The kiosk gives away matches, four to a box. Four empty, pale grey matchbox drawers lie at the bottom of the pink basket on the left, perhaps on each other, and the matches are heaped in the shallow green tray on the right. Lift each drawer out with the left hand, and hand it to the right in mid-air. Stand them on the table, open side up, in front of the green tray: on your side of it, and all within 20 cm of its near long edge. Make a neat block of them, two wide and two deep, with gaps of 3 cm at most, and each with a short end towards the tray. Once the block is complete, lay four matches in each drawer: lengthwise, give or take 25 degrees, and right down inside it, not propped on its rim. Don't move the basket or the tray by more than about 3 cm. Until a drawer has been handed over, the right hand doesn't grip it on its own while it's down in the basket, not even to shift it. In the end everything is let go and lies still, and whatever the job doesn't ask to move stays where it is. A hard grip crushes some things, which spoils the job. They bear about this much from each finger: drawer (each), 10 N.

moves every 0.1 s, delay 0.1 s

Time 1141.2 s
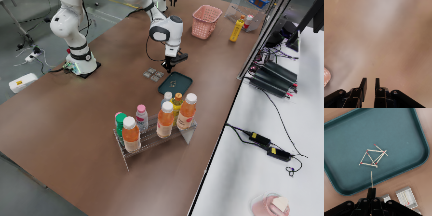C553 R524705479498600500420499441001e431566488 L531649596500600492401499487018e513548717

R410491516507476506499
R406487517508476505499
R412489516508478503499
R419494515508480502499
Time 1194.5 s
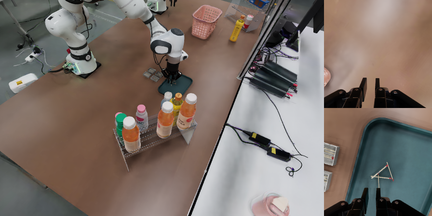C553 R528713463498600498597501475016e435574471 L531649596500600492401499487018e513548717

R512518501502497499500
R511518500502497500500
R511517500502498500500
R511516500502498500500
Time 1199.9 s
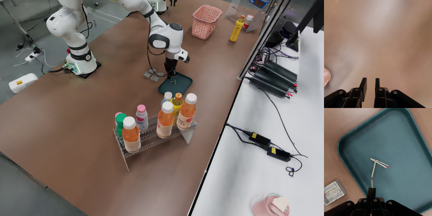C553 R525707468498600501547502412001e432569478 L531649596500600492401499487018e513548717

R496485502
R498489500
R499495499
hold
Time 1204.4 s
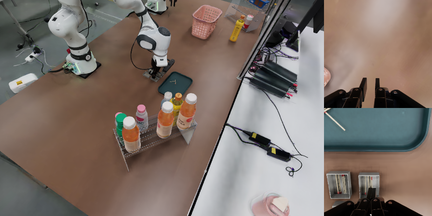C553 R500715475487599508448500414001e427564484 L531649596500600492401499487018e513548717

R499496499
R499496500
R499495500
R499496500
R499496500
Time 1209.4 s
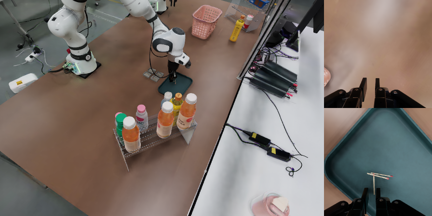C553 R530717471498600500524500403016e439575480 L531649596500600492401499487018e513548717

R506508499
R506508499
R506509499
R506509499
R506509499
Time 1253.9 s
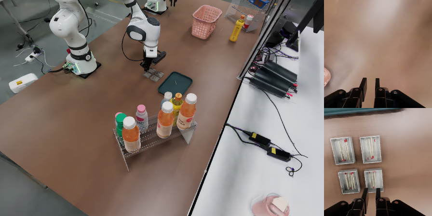C553 R489707486490599508438500421016e415557490 L531649596500600492401499487018e513548717

R574499478494531498500
R578511476494532499500
R581519475494532499500
R582523474494532500500
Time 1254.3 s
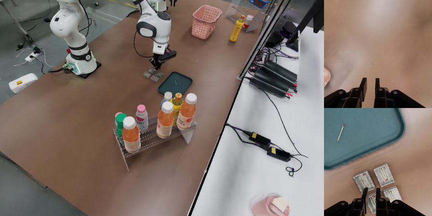C553 R509700480497600506416501446016e420559490 L531649596500600492401499487018e513548717

R582524474494532500500
R572527477495527500500
R562531480495523499500
R541536486496515500500
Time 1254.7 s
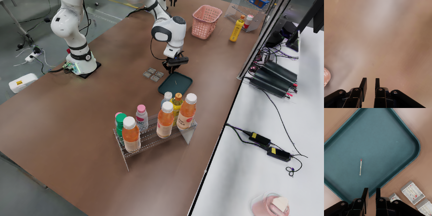C553 R531702473500600503404501474016e434568489 L531649596500600492401499487018e513548717

R524539491497509501500
R512536495498504501500
R508532496499503500500
R507525496
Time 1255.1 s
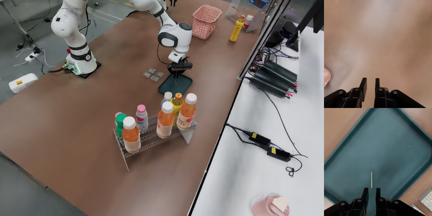C553 R537710471500600501402500482016e441576489 L531649596500600492401499487018e513548717

R507521496
R506520496
R506520496
R506520497
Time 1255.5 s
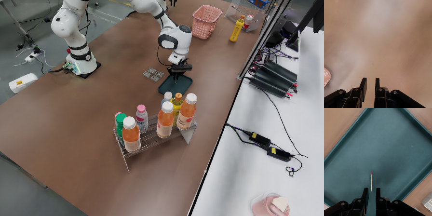C553 R538712471500600501402500482016e443577489 L531649596500600492401499487018e513548717

R506521497
R506520497
R506519497
R506518497
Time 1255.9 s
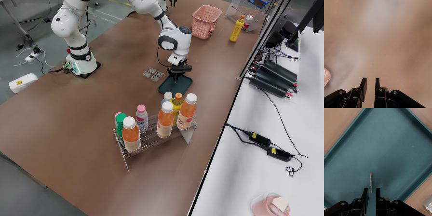C553 R537714471500600501402500482016e443578489 L531649596500600492401499487018e513548717

R506517497
R506517497
R506517497
R506517497
R506517497
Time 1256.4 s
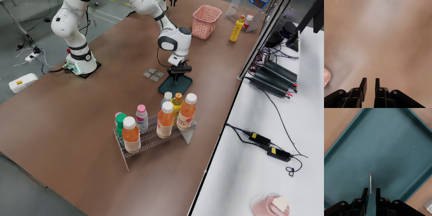C553 R537715471500600501402500482016e444579489 L531649596500600492401499487018e513548717

R506517497
R505515498
R504510498
R502505499
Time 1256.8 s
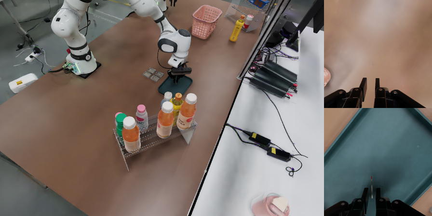C553 R538718471500600500401500483016e445580488 L531649596500600492401499487018e513548717

hold
hold
hold
hold
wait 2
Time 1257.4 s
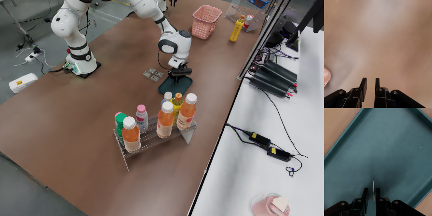C553 R539719470501600500401501484016e446581488 L531649596500600492401499487018e513548717

hold
R499501501500499501484
R499501501500499501484
R499501501500499501485
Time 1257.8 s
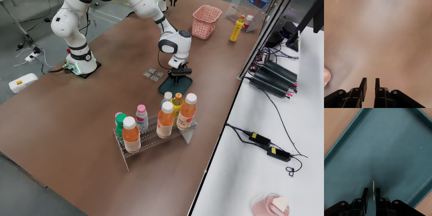C553 R539719470501600500401501484009e446581488 L531649596500600492401499487018e513548717

R498501501
R498500501
R498500501
R498500501
R498500501
R498500501
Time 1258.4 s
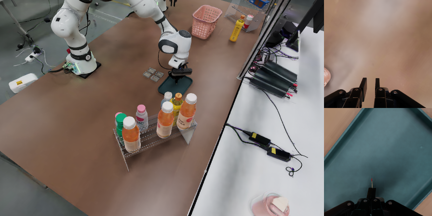C553 R539719470501600500401501484001e446581488 L531649596500600492401499487018e513548717

R498500500
R498499500
R498497499
R498490499
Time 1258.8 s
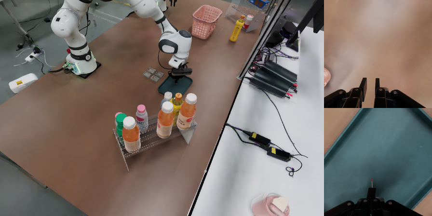C553 R539719471500600501401500484001e446581488 L531649596500600492401499487018e513548717

R499483499
R498468499499498500499
R497453499499496499499
R490447501499487498499
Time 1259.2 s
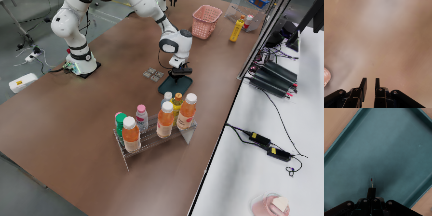C553 R539717471499600501401499483001e445581488 L531649596500600492401499487018e513548717

R482447504500479498499
R476460505500477499499
R472472504500479499499
R476482501499486499499
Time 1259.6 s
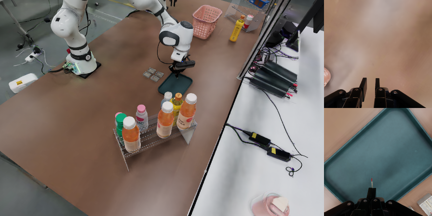C553 R538707472499600501406500466001e441575488 L531649596500600492401499487018e513548717

R482487500499492499499
R488488499499496498499
R492488498499497497499
R493487498499498497499
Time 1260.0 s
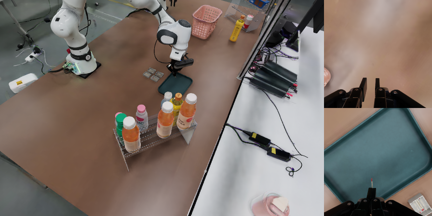C553 R535706473498600501409498459001e438573488 L531649596500600492401499487018e513548717

R493487497499498497499
R493488498
R493491499
R495495499
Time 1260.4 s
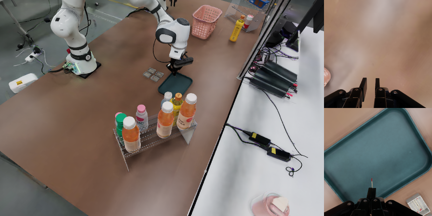C553 R534704473500600500410500457001e437571488 L531649596500600492401499487018e513548717

R498499500
R500502499
R502503499
R503503499
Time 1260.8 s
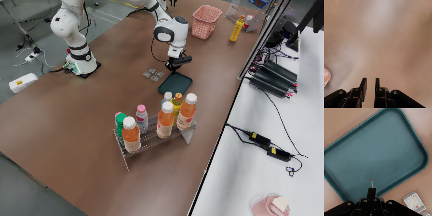C553 R532702473500600500410500457001e434569488 L531649596500600492401499487018e513548717

R503502499
R503502499
R503502499
R503502499
R503502499
R503502499
R503502499
R503502499
R504502500
R504502500
R503501500
hold
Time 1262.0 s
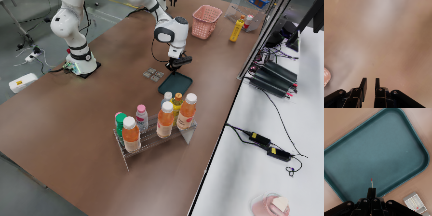C553 R533703473500600500410500457001e435570488 L531649596500600492401499487018e513548717

hold
hold
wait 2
R483500504501495502499
R467500507502490503499
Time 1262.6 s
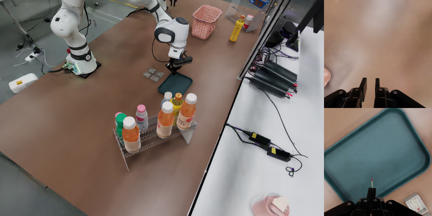C553 R533703473501600500410500456001e435570488 L531649596500600492401499487018e513548717

R445501512503484504499
R427499516504480505499
R416494519506478504499
R411490520506477504499
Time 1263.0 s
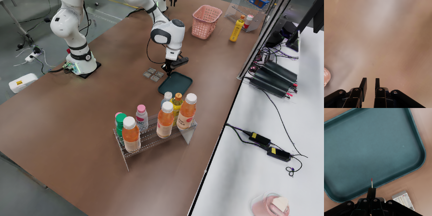C553 R522707475495600502419497442001e432568488 L531649596500600492401499487018e513548717

R410488520507477503499
R412488520507478502499
R424495518506482501499
R435502516506486500499
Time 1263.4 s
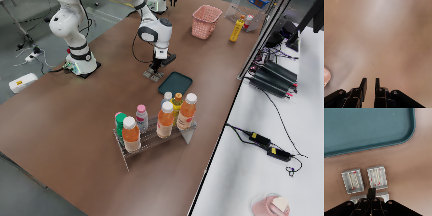C553 R500707480488599505436496423001e422560488 L531649596500600492401499487018e513548717

R456510512505492499499
R472515509504497499499
R484513506
R491511506
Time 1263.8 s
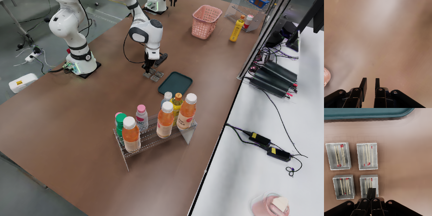C553 R488710482486599506445498416001e418558489 L531649596500600492401499487018e513548717

R494510505
R495510505
R494509505
R495507505
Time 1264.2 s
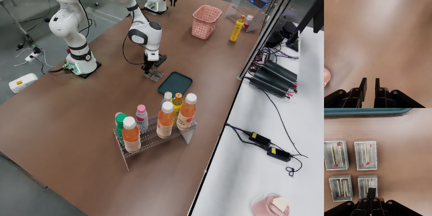C553 R488713482487599507445498416001e419559488 L531649596500600492401499487018e513548717

R495505505
R495503505
R495501505
R495501505
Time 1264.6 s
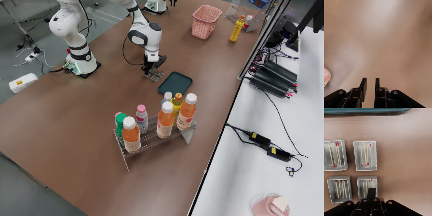C553 R487714482487599507445498416001e420559488 L531649596500600492401499487018e513548717

R495501505
R495501504
R495500502
R497499501
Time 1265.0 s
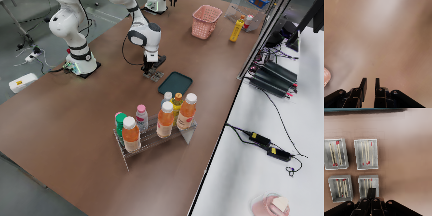C553 R487715483487599509444500417001e420559488 L531649596500600492401499487018e513548717

R498498501
R499497501
R500497500
R500497500
R500497500
R500497500
R500497500
R500497500
R499498500
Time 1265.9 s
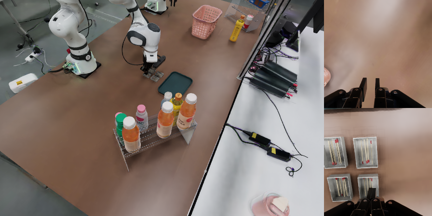C553 R487715484488599509444500417001e420559488 L531649596500600492401499487018e513548717

hold
hold
hold
hold
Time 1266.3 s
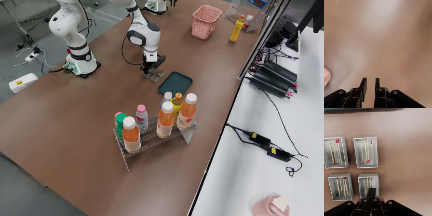C553 R487714484488599509444501417001e419559488 L531649596500600492401499487018e513548717

hold
hold
hold
R500500500500500500514
R500500500500500500514
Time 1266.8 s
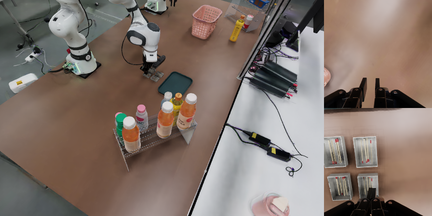C553 R486714484488599509444501417001e419559488 L531649596500600492401499487018e513548717

R500500500500499500514
hold
hold
hold
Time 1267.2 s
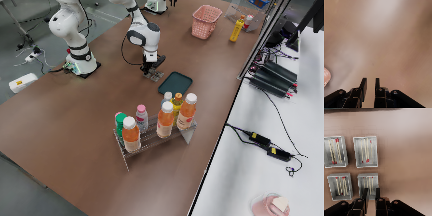C553 R486714484488599509444501417015e419559488 L531649596500600492401499487018e513548717

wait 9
R500485499
R501469499
R501451493498500498500
R503437487497500496500
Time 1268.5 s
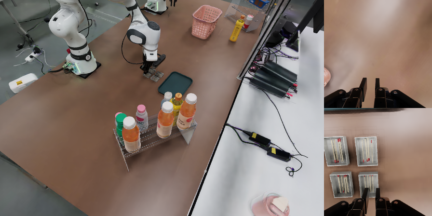C553 R487711484488599509445501417015e416557489 L531649596500600492401499487018e513548717

R502431479496499493500
R500431472494499492500
R498434467493498492500
R497436465493498492500
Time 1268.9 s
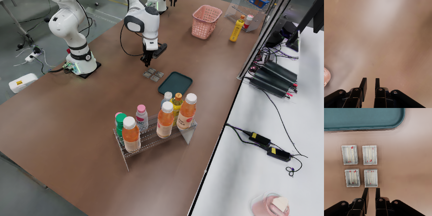C553 R489691480495600506445502416015e401552491 L531649596500600492401499487018e513548717

R497457473494498495500
R496477481496499497500
R496494488497499500500
R498503490497499501500
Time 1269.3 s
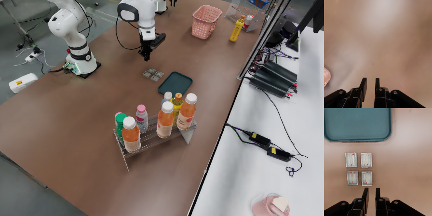C553 R489677474502600503446503416015e387549494 L531649596500600492401499487018e513548717

R500504490497499502500
R502503490
R503502492
R503502494
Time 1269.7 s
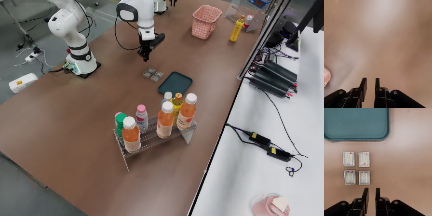C553 R488677473501600501448501415015e387549494 L531649596500600492401499487018e513548717

R503502497
R504502499
R504502500
R504501500
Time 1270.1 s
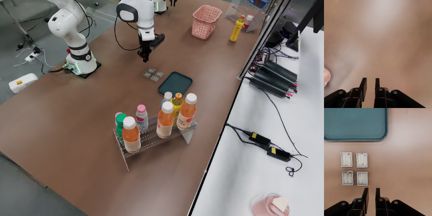C553 R487677472500600500448500415015e387549494 L531649596500600492401499487018e513548717

R504500500
R503500500
hold
hold
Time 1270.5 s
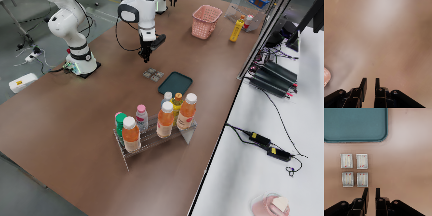C553 R489678472500600500447500415015e388549493 L531649596500600492401499487018e513548717

hold
R499499501
hold
hold
